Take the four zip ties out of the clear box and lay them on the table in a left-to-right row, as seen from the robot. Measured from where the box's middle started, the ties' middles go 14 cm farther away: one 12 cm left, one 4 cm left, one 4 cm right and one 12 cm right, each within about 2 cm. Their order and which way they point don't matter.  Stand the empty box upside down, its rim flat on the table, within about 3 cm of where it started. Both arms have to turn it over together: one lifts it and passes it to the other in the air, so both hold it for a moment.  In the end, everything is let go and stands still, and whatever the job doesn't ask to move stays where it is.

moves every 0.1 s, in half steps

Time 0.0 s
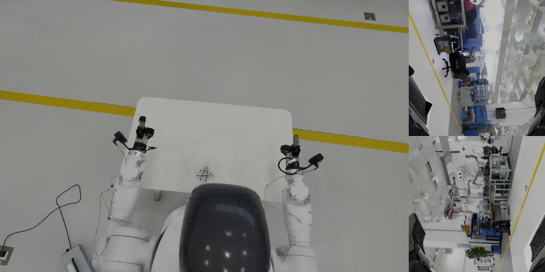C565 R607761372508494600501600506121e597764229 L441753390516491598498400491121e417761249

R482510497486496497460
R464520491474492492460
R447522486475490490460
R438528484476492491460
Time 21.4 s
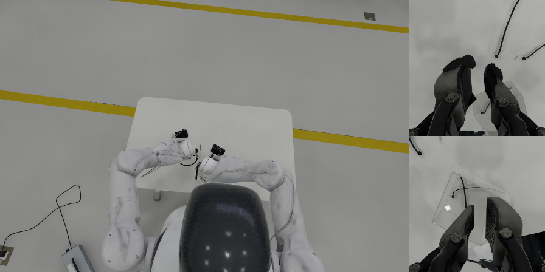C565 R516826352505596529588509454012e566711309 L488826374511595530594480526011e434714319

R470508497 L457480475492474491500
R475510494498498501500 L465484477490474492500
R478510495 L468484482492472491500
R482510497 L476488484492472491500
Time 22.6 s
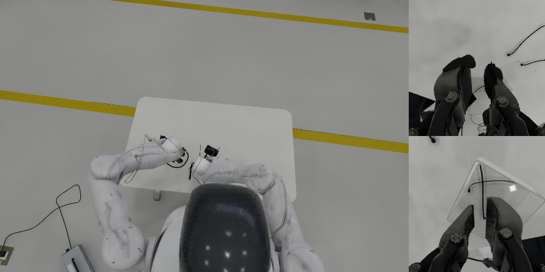C565 R509830352504596528588510454012e559715307 L475821367513597522567476570011e416714312

R501502497 L492498491491480494500e493492500
R500502496 L489496497493476493500
R500502496 L491496501497484495500
R500502496 L496502498
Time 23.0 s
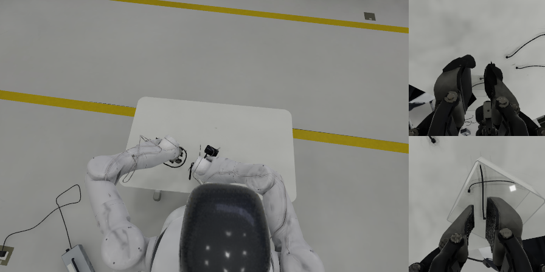C565 R509830352504596528588510454012e559716307 L474820366513597519557476579011e415713312

R500502496 L503502498
R500502496 L503502498
L503502498
L503502498
L503502498
L503502498
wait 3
R498522501502500496500
R497544499504500495500
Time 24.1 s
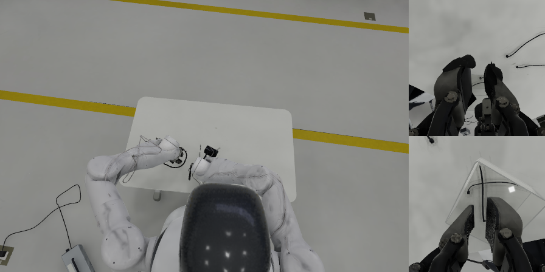C565 R508832352505596529589509455012e557718306 L474820366514597519556476579011e415714312

R499554498503500493500
R498554501503500493500
R499540503
R499528498
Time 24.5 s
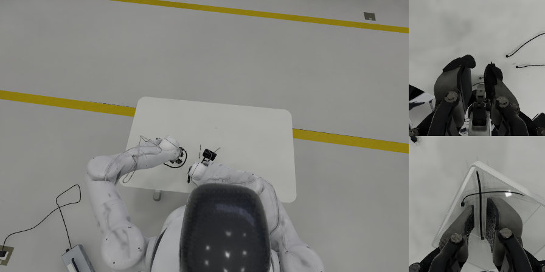C565 R508841352508595530589507455012e551726302 L474820366514597519556476579011e415714312

R499516503
R500514504
R499510503
R502512499
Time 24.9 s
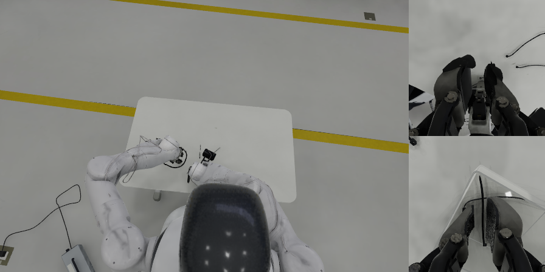C565 R508843353508595531589507455012e550728301 L474820366514597519556476579011e415714312

R502510496500500500488e506514494
R503510493499500498488e507514496
R504510491
R504508491
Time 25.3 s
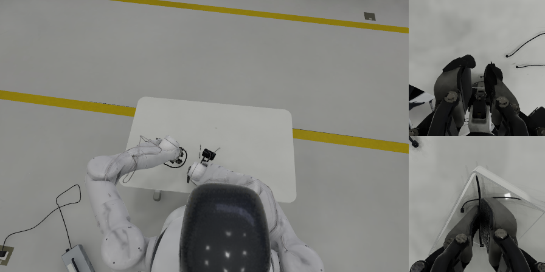C565 R508843354509594532589506456000e550729300 L474820366514597519556476579011e415714312

R504508491
R504508491
R504500491
R504492491
R503472493
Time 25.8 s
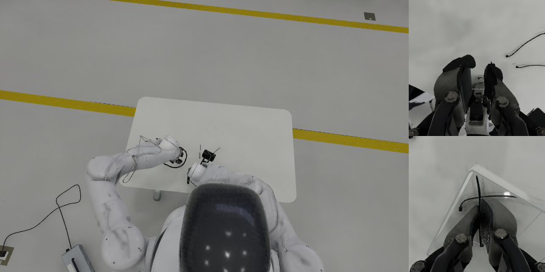C565 R508842351509595530589506456000e552728301 L474820366514597519556476579011e415714312

R503450505
R506430513
R506420513
R506448513
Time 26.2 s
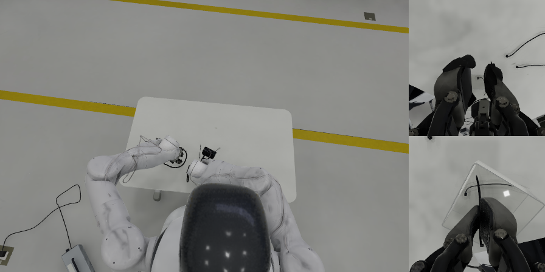C565 R508831351509595530589506456000e557720306 L474820366514597519556476579011e415714312

R505478511
R505496504
R503498505
R504498507
R503498505
R503498505
R503498505
R503498505
R503498505
R503498505
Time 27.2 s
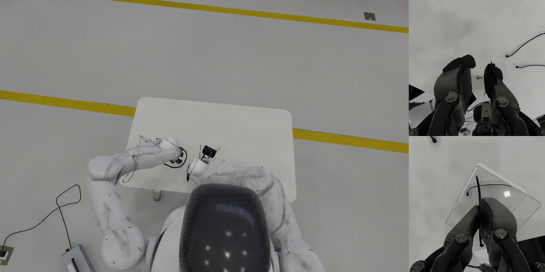C565 R508829352509595531589506455000e558718306 L474820366514597519556476579011e415714312

R503498505
hold
hold
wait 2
R519500516503490501500 L509502495500498500500
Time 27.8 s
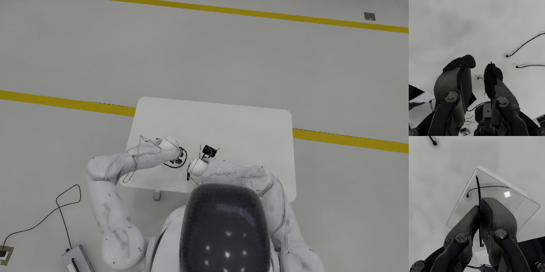C565 R508829353508595531590507457000e558718307 L474820366514597520556476579011e415714312

R539500530504480500500 L520504490499496498500
R561498542505480497500 L525504487
R563498546503482498500 L520504490499496498500
R557498543503486498500 L516504492
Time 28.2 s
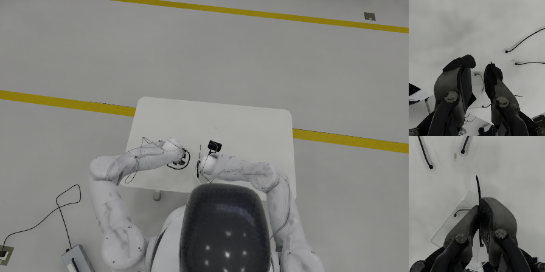C565 R518829360504594534595507470000e564714308 L478821364514597519554476581011e416715312

R557498543505486497500 L516504492
R559500546505484497500 L518504491499498498500e511496507
R559500543503486498500 L518502491e511494507
R559500543503486498500 L515502493500498500500
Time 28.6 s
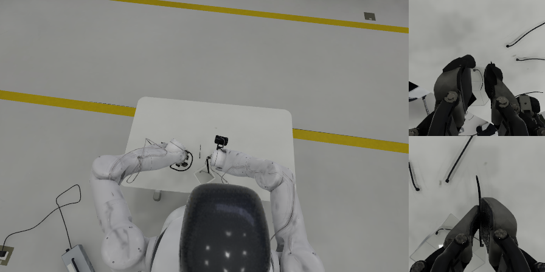C565 R529829369500593537598508481000e568711309 L482822362515597519552476582011e418715313

R560500545505484497500 L516502495500496500500
R557500543505488497500 L516502492
R550516540503486498500 L518502491499496498500
R546534540503484498500 L518504491
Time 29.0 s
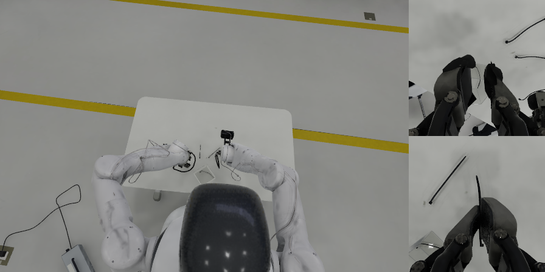C565 R539830379496592540599508492000e570713309 L485822361515597519550476584011e420716314

R541542529502486496500 L516504492
R518552515503484498500 L520504490499496498500
R502560511504478500500 L523504488
R497552499501486497500 L525504487499496498500
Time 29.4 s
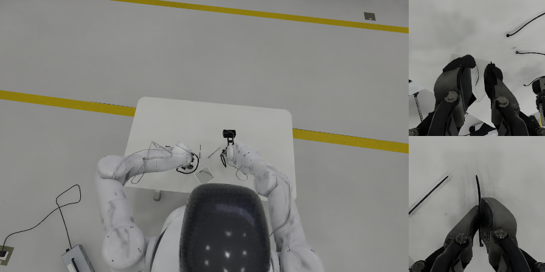C565 R543839384492590542600507504000e567724305 L489823359515597519547476585011e422718314

R497538495 L525504487499496498500
R492520495500498500514 L525504487499496498500
R494510494500498500510 L525506487499496498500
R495498491500500500507 L526506489499496498500
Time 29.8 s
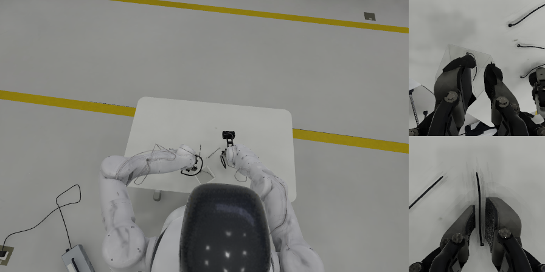C565 R543842384492590542600506505010e566727304 L494824357516597519544476586011e424720314

R496488490 L525506487499496498500
R501462483500492500520 L524504490499494498500
R507440477504484500520 L524506490
R512434467506482499512e569410521 L526508489499496498500
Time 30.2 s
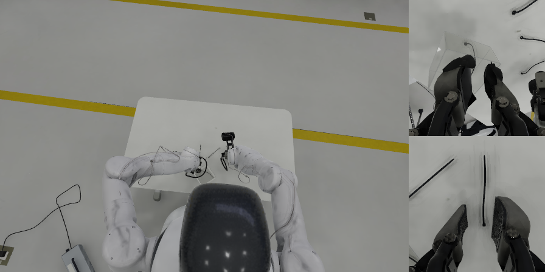C565 R543835379490590543599505513028e572716308 L500825354516597519541476588011e427722315

R514440458506482499500e567420510 L524508490499494498500
R510454454504484502500 L523508491499496498500
R512466455504484500500 L524510493499496498500
R513476459503482498500 L520510495499494498500
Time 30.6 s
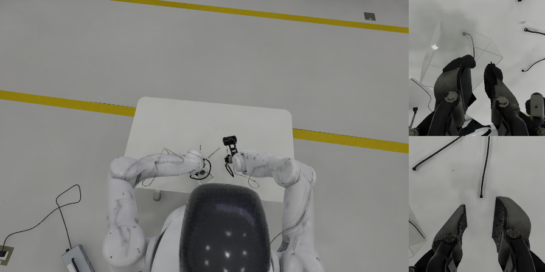C565 R544826370484588545597504525029e582703309 L505826352517597519538476590011e430724315

R511480460503482498500 L518510496
R507482470504482500500 L515510498499496498500
R507486472504482500500 L515510498499494498500e507518493
R508488479506482499500 L513510499499494498500e507518493
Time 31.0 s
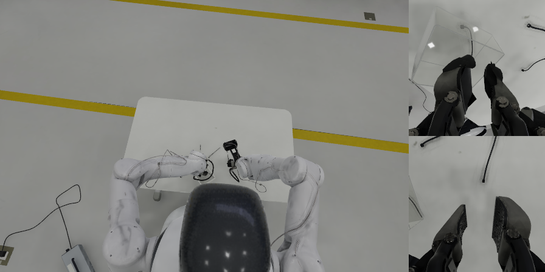C565 R545823364479587545593503538029e585697309 L508828352517597519534476591011e433727314

R506492480503484498500 L512510497499496498500
R504496488502490499500 L504506500
R501496490502490499500e514496496
R502494487504488500500e516496495
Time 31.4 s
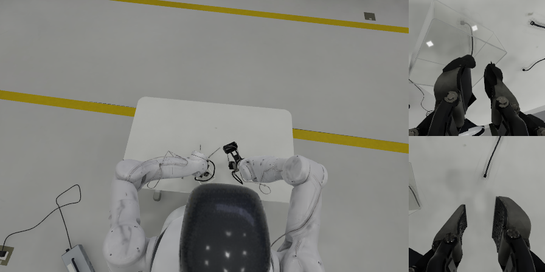C565 R546822362476586545589501546029e587695308 L509829351517597519533476591011e434728314

R503494486503490501500
R503496486502488499500
R503494486503484498500
R501496490503488501500
